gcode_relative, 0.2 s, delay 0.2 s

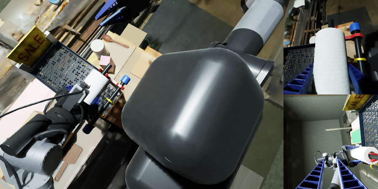R 360 -165 534, 51 85 -13, -10 -9 -99, 31. L 342 18 353, 13 -73 -67, -96 6 -26, 76. Camera 113 25 950, 10 -16 -98, -86 -51 0

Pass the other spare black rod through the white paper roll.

T1 G91 G1 X0.0 Y0.0 Z0.0 A0.0 B0.0 C0.0 S31.2
T2 G91 G1 X0.3 Y-0.7 Z2.0 A0.0 B0.0 C0.0 S35.2
